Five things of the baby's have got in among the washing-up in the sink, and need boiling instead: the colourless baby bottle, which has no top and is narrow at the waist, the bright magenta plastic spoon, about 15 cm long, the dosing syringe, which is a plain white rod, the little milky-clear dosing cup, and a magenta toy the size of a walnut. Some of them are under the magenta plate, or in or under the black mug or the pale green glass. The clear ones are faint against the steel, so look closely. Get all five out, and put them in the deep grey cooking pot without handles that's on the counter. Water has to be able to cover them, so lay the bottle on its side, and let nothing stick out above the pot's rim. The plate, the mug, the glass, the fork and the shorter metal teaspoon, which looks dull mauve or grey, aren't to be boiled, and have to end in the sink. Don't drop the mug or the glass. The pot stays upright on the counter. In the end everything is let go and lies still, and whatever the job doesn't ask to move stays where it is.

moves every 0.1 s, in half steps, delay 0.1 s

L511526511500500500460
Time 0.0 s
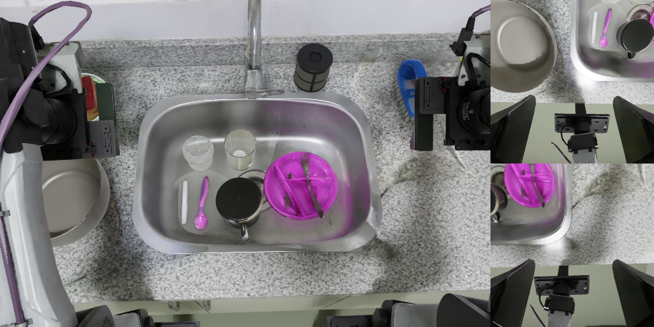C566 R577640323501589545600500498087 L438641323500589546600497506087

L521552520500500500460
L523552520502500500471
L522544526510498501494
L520540529516494503500
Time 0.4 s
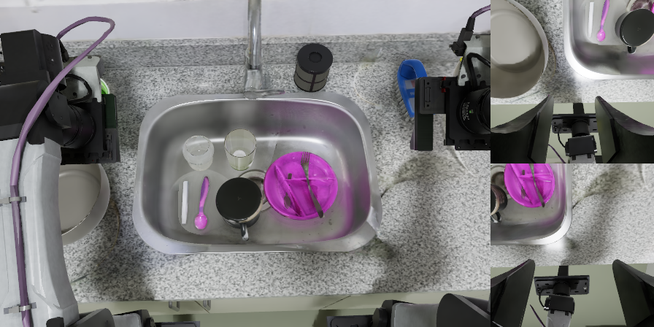C566 R577640323501589545600500498087 L441653324503591540600496503043

L524550530516494503500
L524558534516494503500
L519558537518494503500
L519556537518494503500
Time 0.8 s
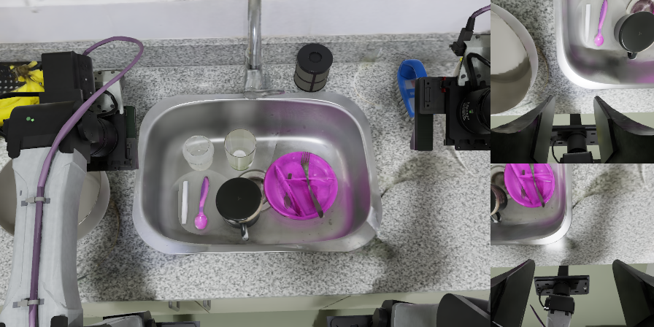C566 R577640323501589545600500498087 L446666326503592540600496502043

L519554539520494503500
L519556539520494503500
L519558537520492503500
L519558539518494501500
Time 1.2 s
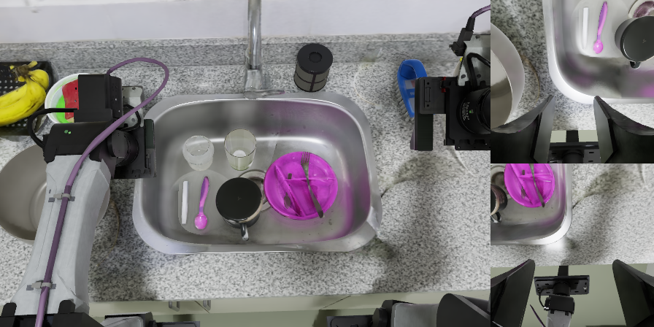C566 R577640323501589545600500498087 L450680329502591541600497502043

L519558539518494501500
L517560541518494501500
L517570539514494503500
L517576537510494503500
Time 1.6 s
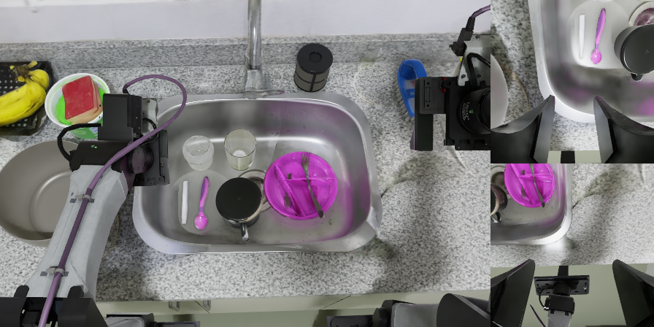C566 R577640323501589545600500498087 L454694331502590544600497502043

L517578537510496503500
L515578537510496503500
L516578535510496503500
L516578535510496501500
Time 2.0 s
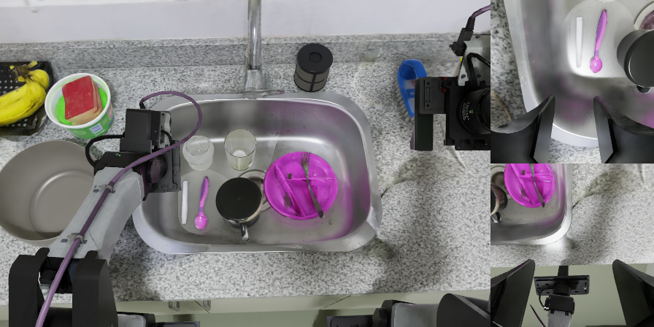C566 R577640323501589545600500498087 L456706333501590543600498501043

L514578533508496501500
L512578533508496501500
L512578531508496503500
L510580529510496503500
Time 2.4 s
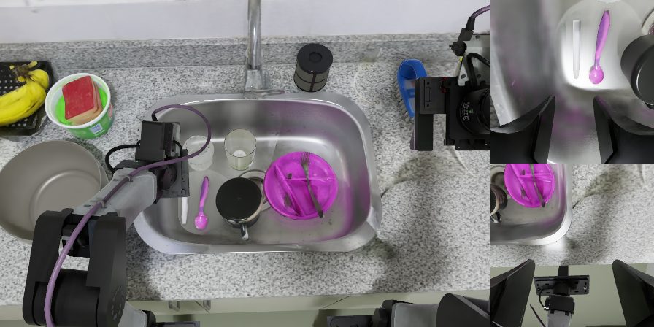C566 R577640323501589545600500498087 L458721335501591542600498501043

L508582527510496503500
L504576524510496503500
L502552524510496501500
L502540522510496501500
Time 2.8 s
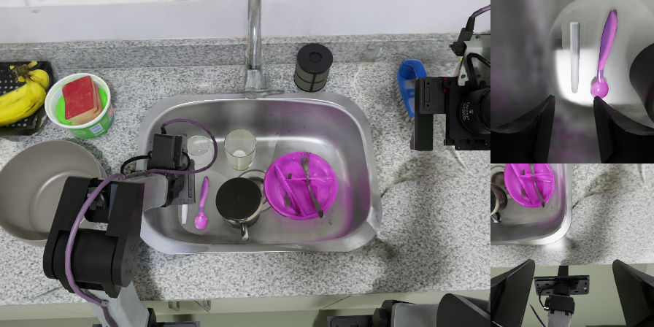C566 R577640323501589545600500498087 L459734335501591541600499501043

L502534522510496501500
L501538514506496502500
L502538506
L502530506
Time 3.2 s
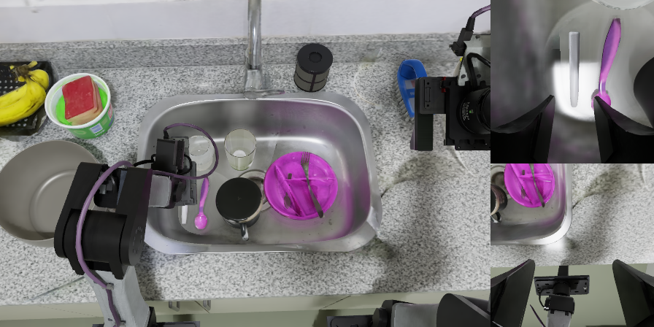C566 R577640323501589545600500498087 L459740337501590544600499501043

L500526506
L500522504
L498522502
L498522500
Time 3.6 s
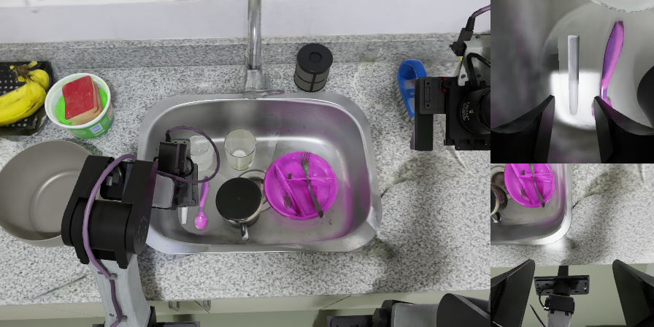C566 R577640323501589545600500498087 L460743338501589545600499501043

L498524498
L498518498
L498512498
L498506500
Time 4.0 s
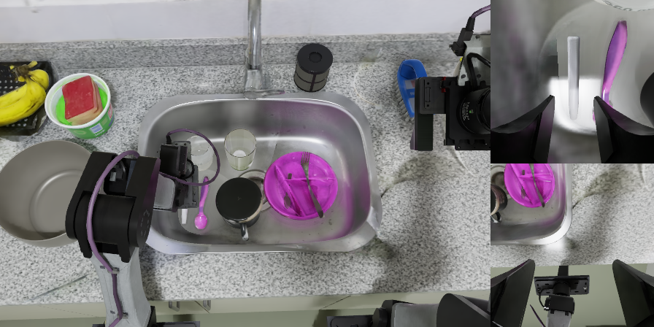C566 R577640323501589545600500498087 L460745338501589545600499501043

L498506498
L498508496
L498508496
L500506496
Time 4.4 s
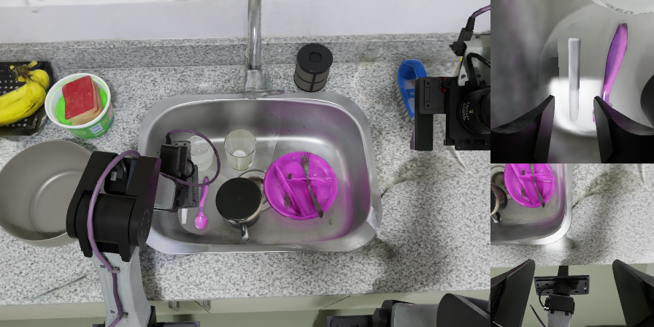C566 R577640323501589545600500498087 L460746338500589545600499502043

hold
hold
hold
hold
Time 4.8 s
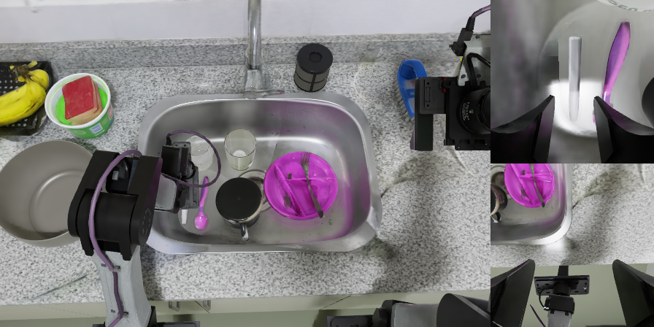C566 R577640323501589545600500498087 L459746338499589545600500503043

L500512500
L500522500
L500526500
L500522502
L501516508
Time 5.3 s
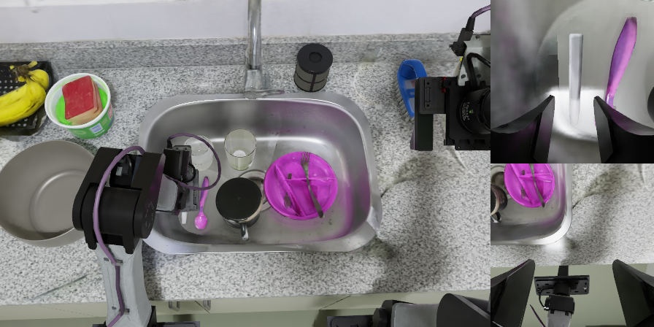C566 R577640323501589545600500498087 L459750337499590544600500503043

L501514510
L501514508
L501514510
L501508510
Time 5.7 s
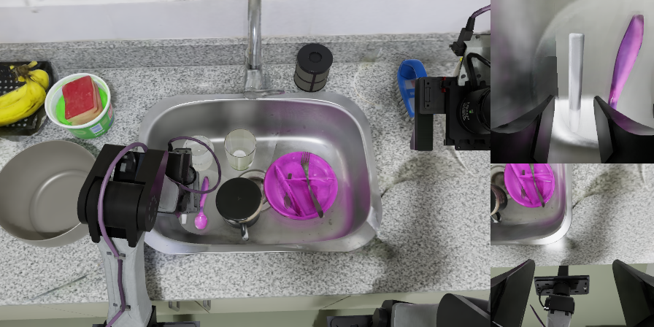C566 R577640323501589545600500498087 L459753337499590544600500503043

L501502510
L501500510
L502500506
L500500506
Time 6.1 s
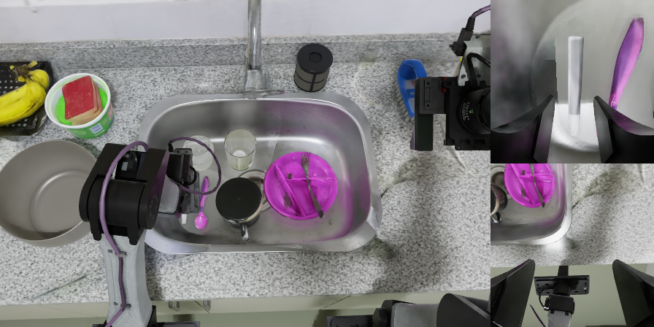C566 R577640323501589545600500498087 L459753338499589545600500503043

L502500506
L502500506
L500500506
L500500506
L502500504
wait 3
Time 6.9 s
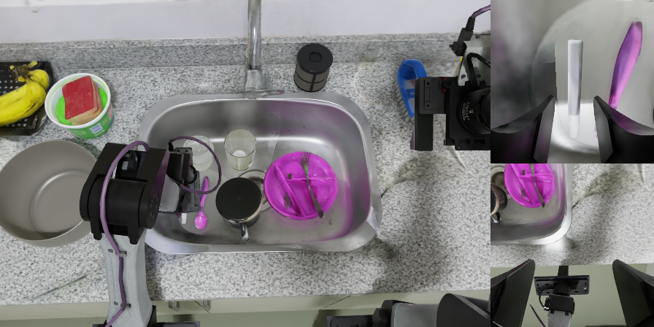C566 R577640323501589545600500498087 L460753338499589545600500503043

R482518499498500500460 L500500500500502500460
R464536497498500500460 L500500500500502500460
R448550494498498500470 L500498500500502500476
R448546494502502498494 L500498502500502500488
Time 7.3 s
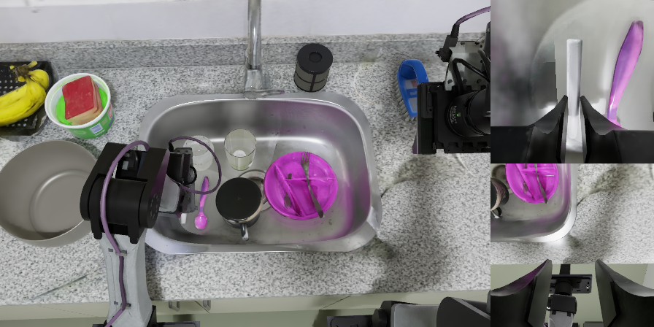C566 R571647322498592539600501502046 L460754338499589545600500503013

R450542498506504496500 L500498500500502498488
R452546501506506496500 L500498500500502498488
R470532504506508496500
R472534506506508496500
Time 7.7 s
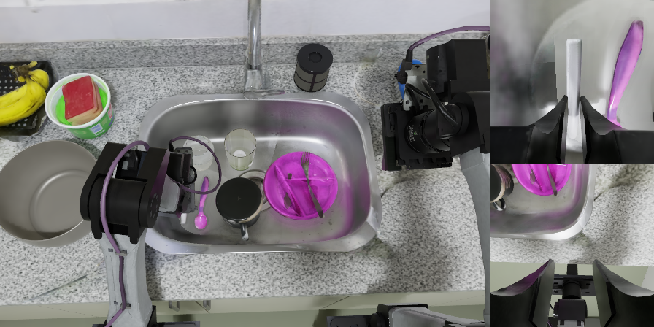C566 R562656320498593536600501504043 L460754338499589545600500502013

R466538506506508496500
R472530502504506496500
R468534500504506496500
R466538502504506496500
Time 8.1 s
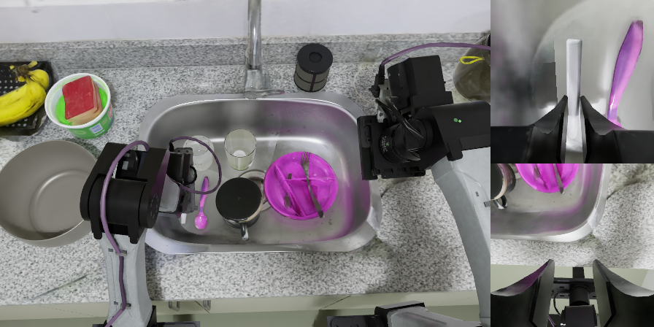C566 R557663320499594535600500504043 L460754338499589545600500502013

R474534500502504496500
R474532500 L498468496
R474532504504506498500 L495440490
R472538502 L493422485
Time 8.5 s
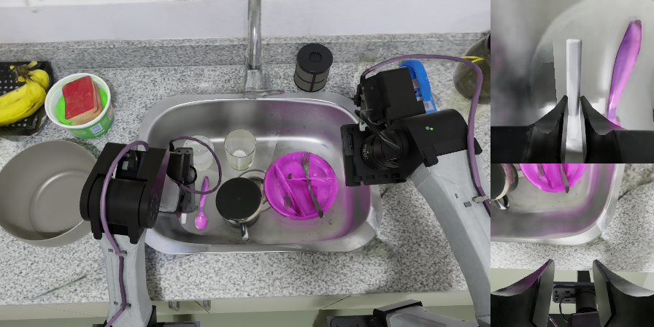C566 R551670319499594533600499505043 L460751338500589545600500501013

R468538500500504498500 L489408483502498500490
R472538504 L488412473
R470544504498504496500 L485416461494498502490
R480536505498504496500 L487442461490498503490
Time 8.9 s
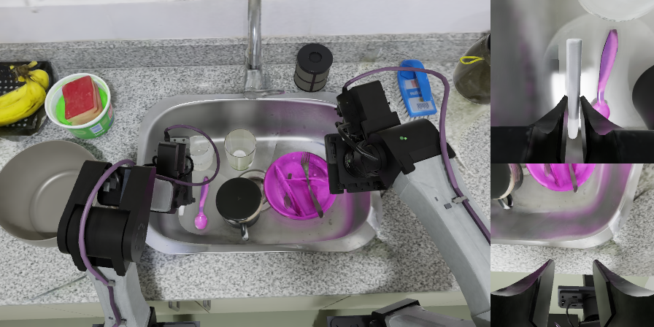C566 R545676317499595532600499506043 L460736339501586551600499501013

R478538504496504496500 L487442461490498503490
R476540502498504496500 L487440457490498503490
R470548498496504496500 L487420461494498502490
R480540499496504496500 L488432471
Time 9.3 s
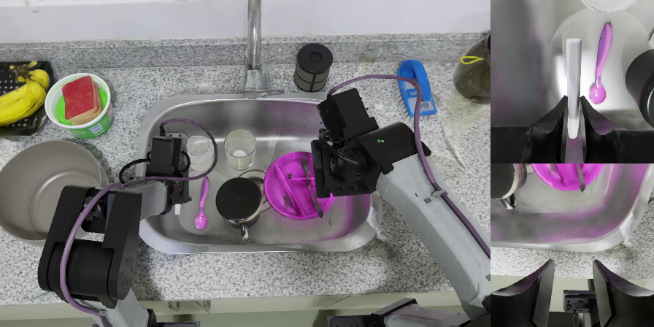C566 R540683317499596529600499507043 L459723336501586551600499501013

R480538501498504496500 L486432473
R476538502498504496500 L486430473494496502490
R470548498 L485412479
R478540498496502496500 L489420487
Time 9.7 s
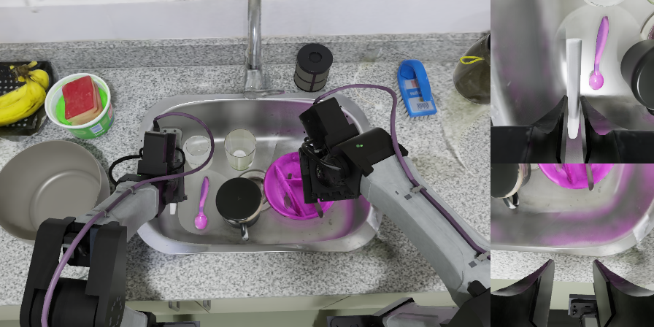C566 R535688316499596527600499508043 L458713335501586551600499501013

R480540499496504496500 L485422487
R476540502 L482424477496498502490
R470548498496502496500 L478412476
R478540496496502496500 L481422481
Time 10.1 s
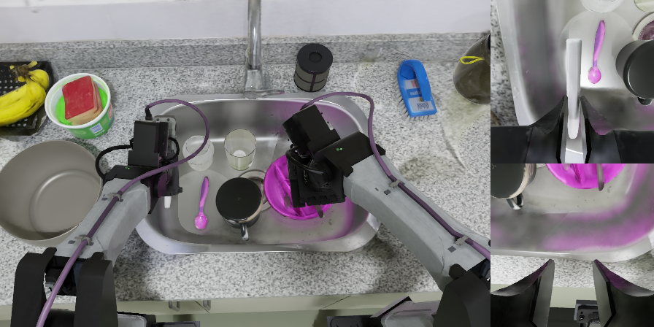C566 R531693316499597525600499509043 L457703334500586551600499502013

R480540499496502496500 L475424482
R476542498 L468426476
R470550494496502496500 L462416475
R478542492496502496500 L471426480
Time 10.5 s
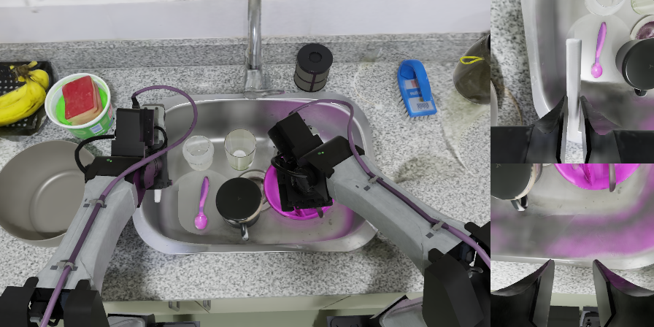C566 R526699315498597523600499510043 L452692334500586551600499503013

R478540494496502496500 L462434475
R476542496 L450442470494502502490
R470550494494502496500 L434434471494500504490
R478542492494502496500 L454442477
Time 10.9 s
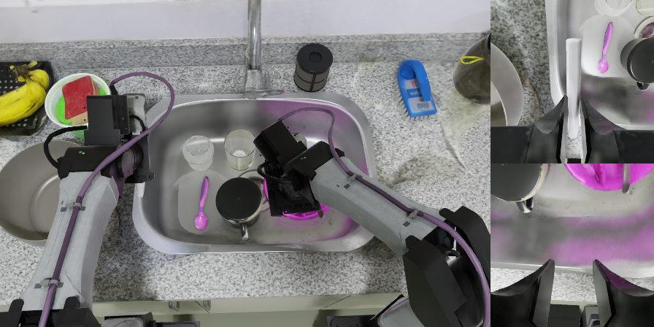C566 R521705315498598521599499511043 L444683333498586551600499504013

R478540494494502496500 L450452476
R474540494 L442464472494504500490
R466546494496502498500 L422464472494502500490
R472536494 L443468480496504502490
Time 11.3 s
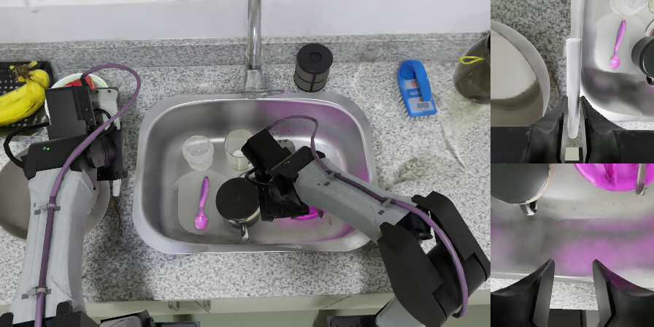C566 R517711314499598519599499511043 L434677331497586551600500506013

R472536496496502498500 L447486480492508499490
R468536498 L441500480490508497490
R460542497496500500500 L423502478490506497490
R466530500 L441498482492506497490
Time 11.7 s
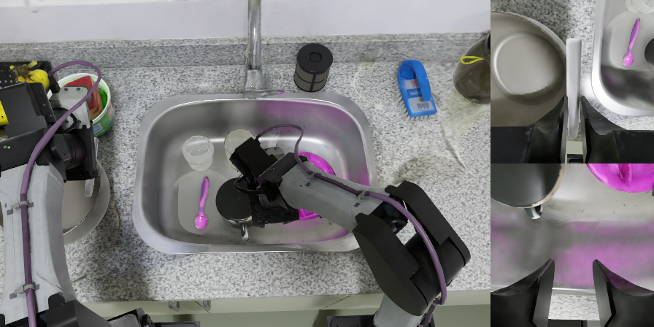C566 R514718312501599516599497512043 L422676329497587549600501506013

R462526503 L447500486494508498490
R458528505500502502500 L443504486494508498490
R452534503 L429510485494506496490
R460530499496502502500 L443508486494504496490
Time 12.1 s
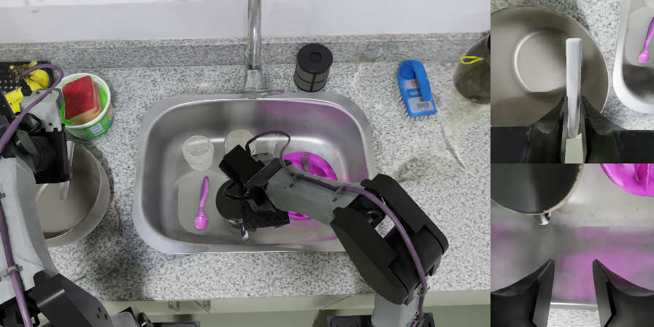C566 R509723312501599516599497513043 L411677327497588547600501505013

R468526498 L457508489496506496490
R470520502 L469506490498508496490
R470520500 L469506490498506496490
R470518498 L471506492
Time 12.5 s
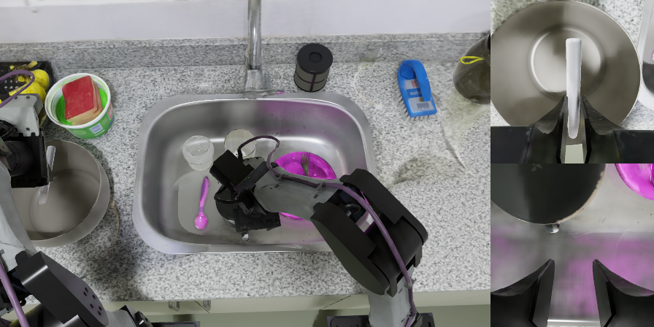C566 R505727312501599515599498512043 L403679326498589546600500504013

R476514496 L478504494
R478512496 L484502495
R482512497 L486500493
R482512497496500500500 L486500493
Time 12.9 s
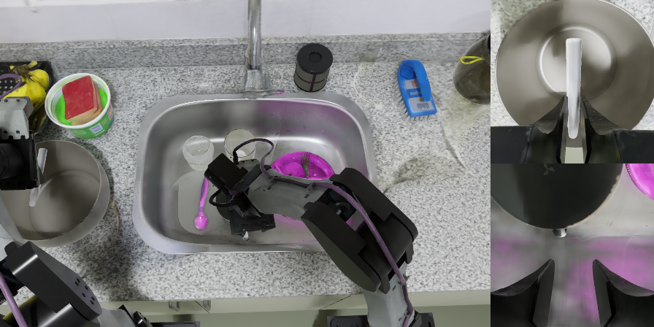C566 R503729312500599515599498512043 L399680326499589546600500503013

R482512497 L486500493
R482512497 L486502493
R486508495 L492502493
R490506495 L498500494
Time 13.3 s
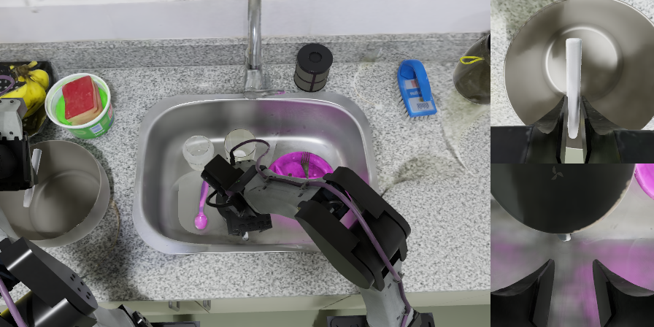C566 R501730312500599515599498512043 L396680326499589546600500502013

R490504495 L502498494
R490504495 L504496494
R492504495 L504498494
R494504496 L504498494
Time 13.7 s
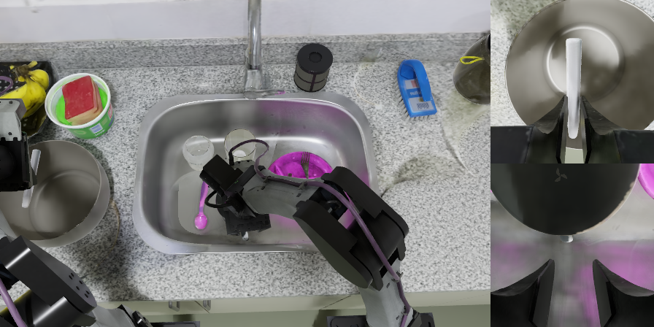C566 R501730313500599515599498512043 L396680326499588547600500502013

R498502496 L502498494
R500502496 L502500494
R502500496 L502502496
R502500496
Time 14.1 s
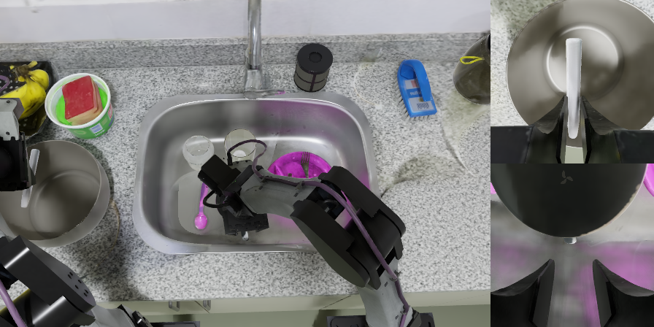C566 R500731313499599515599499512043 L396680326500589546600499502013

R502500496
R504500496
R504500496
R504500496
R504500496
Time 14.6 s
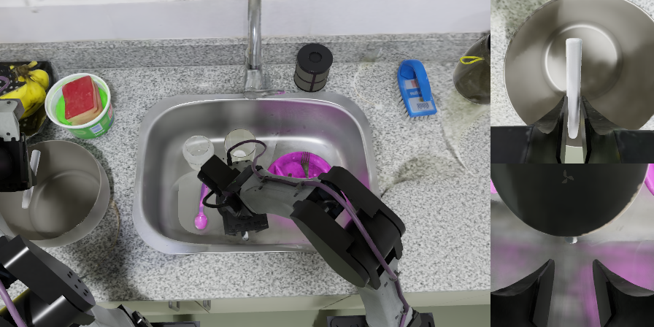C566 R500730312500599515599499512043 L396680325500589546600498502013

hold
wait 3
R498514500 L498528498
R496526500 L494558496
R494536500502500500500 L494580494
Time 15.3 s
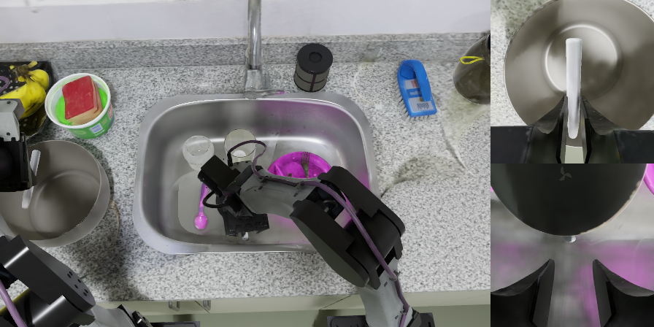C566 R501732312501599513599497512043 L397682325501589545600498502013

R490536503 L492594497
R487534507508500505500 L487594507
R489532507508500507500 L487590511506500506490
R492528505506500504500 L485566513505500508490
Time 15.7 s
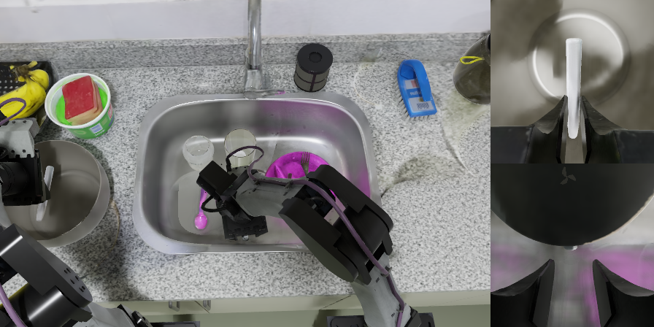C566 R499736311501599513599497513043 L398697323504591542600495502013

R498526504 L483554513507500509490
R500524502 L485546513507500509490
R500520502 L489550507506500506490
R500518502 L494548504504500504490
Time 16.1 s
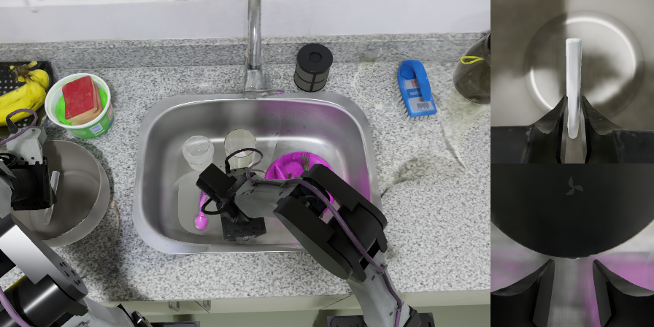C566 R499739312500599514599498513043 L397704324502590544600496502013

R502518500 L494542504504500504490
R502518500 L494534504504500504490
R504518500 L494530504504500504490
R504516498 L496530502
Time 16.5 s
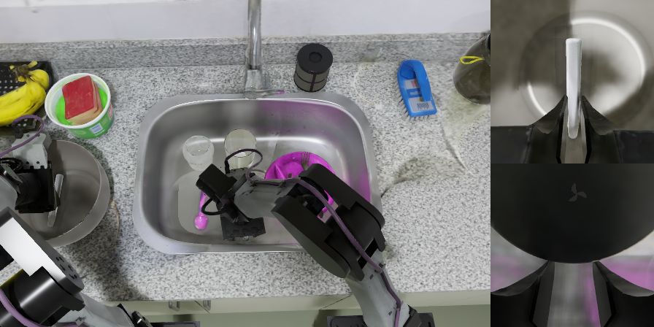C566 R499740312500599514599498513043 L396708324502590544600497502013

R504516498 L498532500
R504516498 L498532498
R504516498 L498526498
R504514498 L498518498
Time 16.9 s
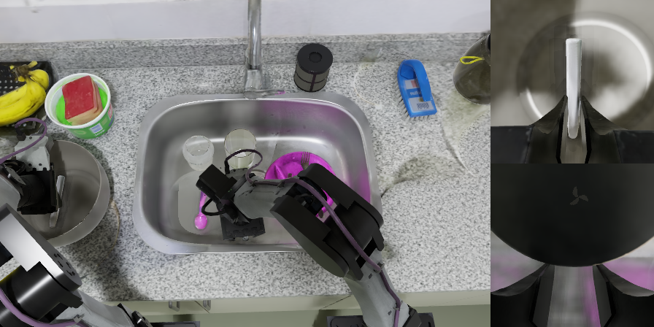C566 R498741312500599514599498513043 L396711324502590544600497502013

R504512498 L498514498
R504510498 L500514496
R504510498 L500514496
R504510498 L500514494
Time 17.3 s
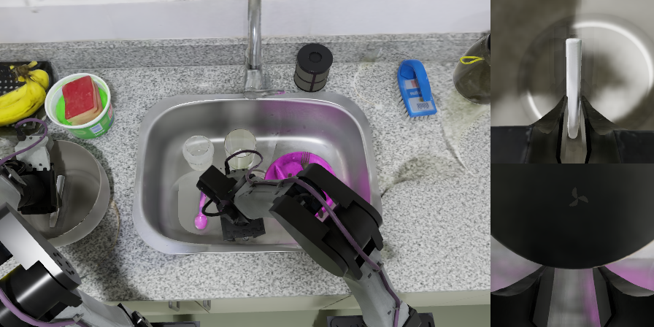C566 R499741312500599514599498513043 L396712325501589545600498502013

R502506500 L500512496
L498506498
hold
hold
